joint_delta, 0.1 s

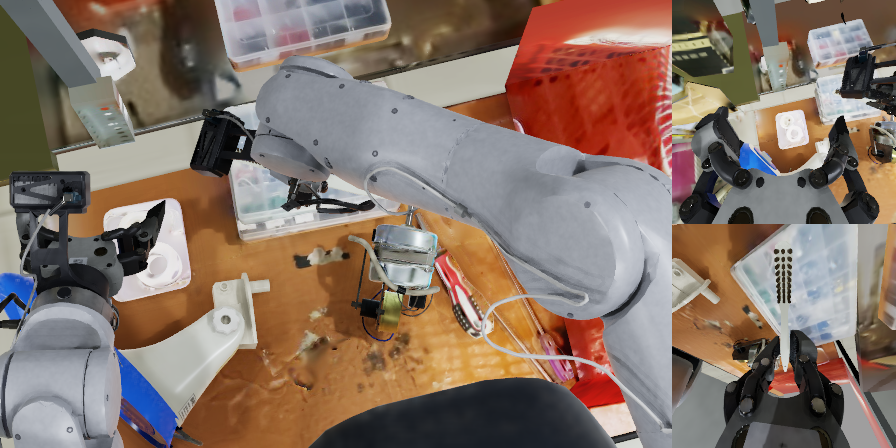R joints 13 -101 -51 -54 32 -10 55, 463 11 109, 1 0 -100, 89 -46 1, 13. L joints 90 -84 -92 -127 79 -8 -64, 449 238 226, 78 -13 -61, -17 -98 -2, 121. Camera 194 39 1294, 17 -3 -98, -20 -98 0

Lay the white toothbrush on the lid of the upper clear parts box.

R451491504587457423514487
